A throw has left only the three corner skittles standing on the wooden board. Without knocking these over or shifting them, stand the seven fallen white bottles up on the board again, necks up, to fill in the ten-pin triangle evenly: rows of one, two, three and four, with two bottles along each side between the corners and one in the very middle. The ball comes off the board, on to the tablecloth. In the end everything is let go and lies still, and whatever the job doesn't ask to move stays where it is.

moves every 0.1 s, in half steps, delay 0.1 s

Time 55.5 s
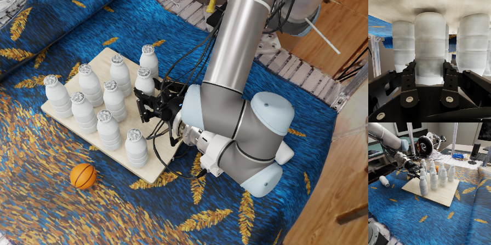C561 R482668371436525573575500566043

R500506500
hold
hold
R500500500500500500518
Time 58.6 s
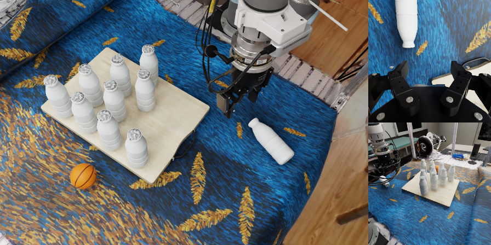C561 R548666352514597482580500560076

R584524481445502462500
R566524483458502470500
R555526484467502476500
R533524486480500486500
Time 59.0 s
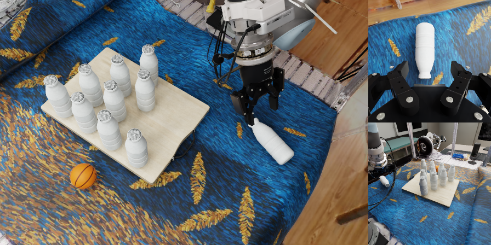C561 R561671349532584455581500558076

R521524490487500493500
R507514493
R504506498
hold
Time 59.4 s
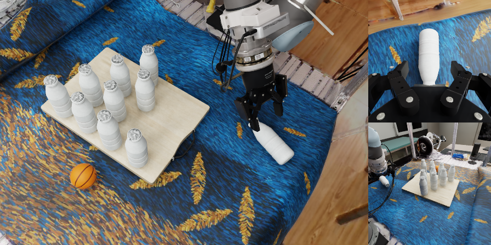C561 R564674348535580451581500558076

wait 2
R506516495
R509534491
R515558486
R514566484
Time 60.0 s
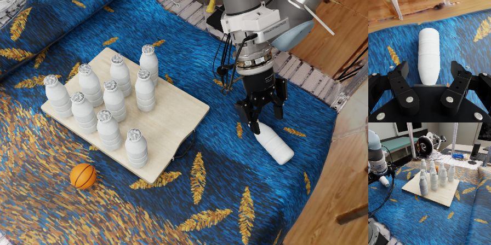C561 R565679346534580451581501558076

R513560487
R509546489
R503528494
R504520496
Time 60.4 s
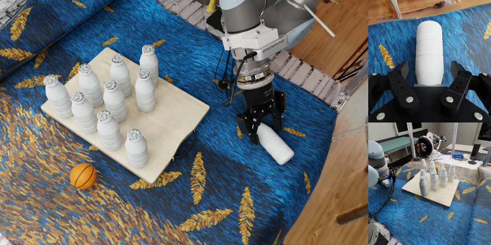C561 R567688344535580451581501558076

R502510498502500500460
R502506500502500500460
R500502500500500500460
R498502500500500500460
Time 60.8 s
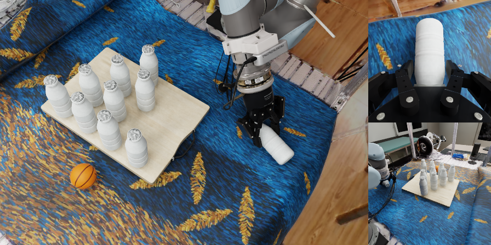C561 R567689344535580451581500558045

R500500500500500500460
R498500500500500500460
R500500502500500500460
R500500500500500500460
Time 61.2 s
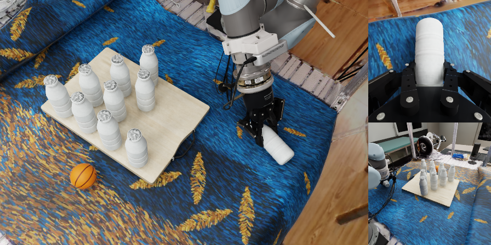C561 R567689344535580451581500558043

hold
R500480500
R496460500
R474438501505492511490
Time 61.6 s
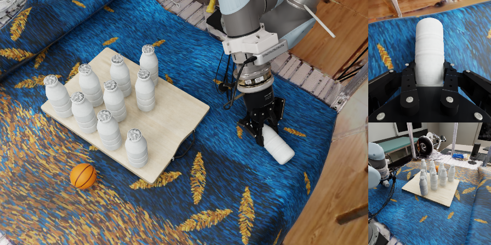C561 R567686344535580451581500558043

R454432503511486523490
R416434505519476544490
R394444510524472556490
R370454508529468565490
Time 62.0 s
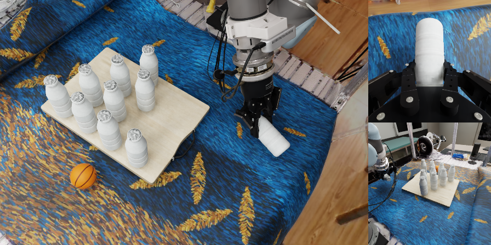C561 R554675345521591463572511568043

R362458509534468567490
R358464510536468568490
R358466510536468570490
R358472510536468570490
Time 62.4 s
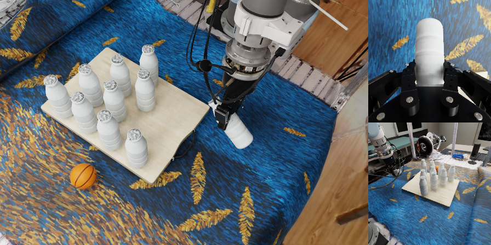C561 R529668347485598485550521584043

R356472506536470570490
R356476506538470568490
R356478504538470568490
R366486505537472564490
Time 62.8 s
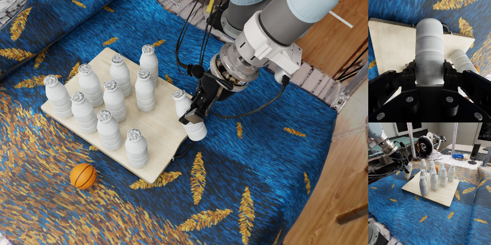C561 R503663348445584500524516596043

R374494504537474560490
R402510505529482545490
R424522504522486532490
R454530503510494515490
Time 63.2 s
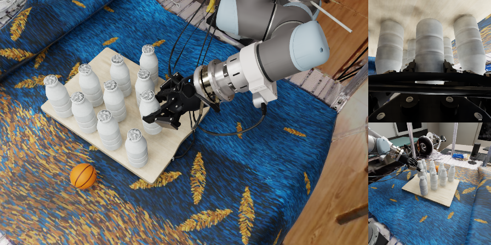C561 R484664349422563505508502600043

R468532502507496507490
R484530502
R494526503
R498514502
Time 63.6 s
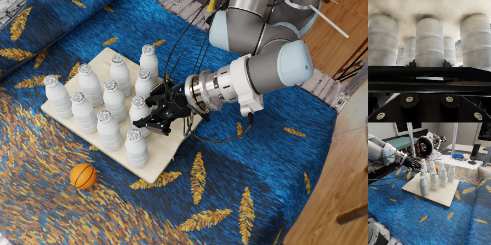C561 R480669349420560505506500600043

R500506500
hold
hold
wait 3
R500502500500500500517
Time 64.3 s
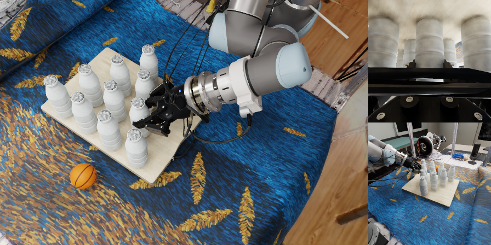C561 R479670349420560505506500600043

R500502500500500500517
R500502500500500500517
R500502500500500500515
hold
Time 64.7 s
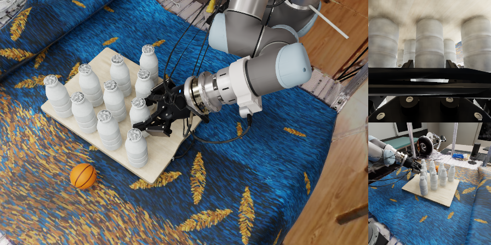C561 R479670349420560505506500600060

hold
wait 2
R514486500
R526472499
R546440497
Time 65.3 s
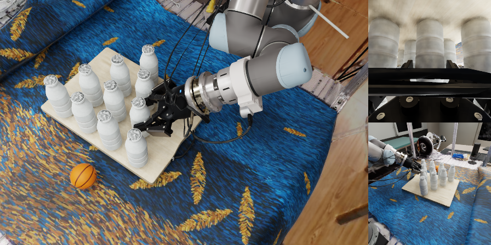C561 R482668349420560505506499600061

R554418494
R558396494
R552388496
R538402498498500500527
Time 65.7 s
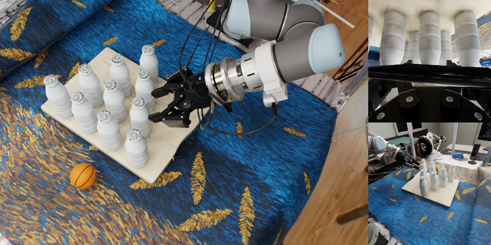C561 R491653348420560505506499600061

R528420497498500500527
R512458499500500500526
R506478499500500500514
R500496500
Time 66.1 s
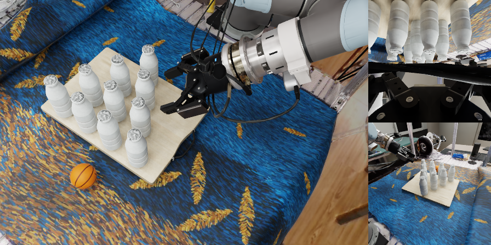C561 R495643348420560505506500600087

R500496500
hold
hold
hold
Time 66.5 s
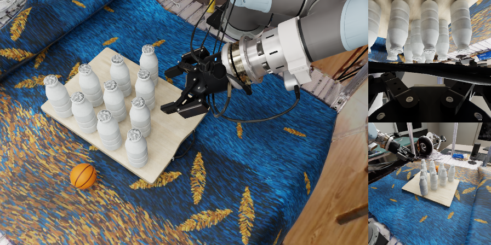C561 R495643348420560505506500600087

hold
hold
hold
hold
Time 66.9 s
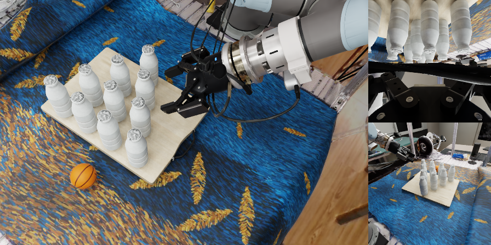C561 R495642348420560505506500600087

hold
hold
hold
hold
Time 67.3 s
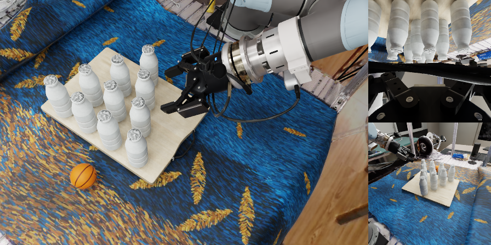C561 R495642348420560505506500600087

hold
hold
hold
hold
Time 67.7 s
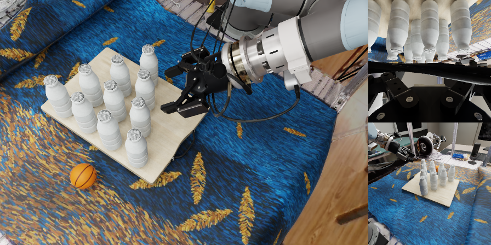C561 R495642348420560505506500600087

done
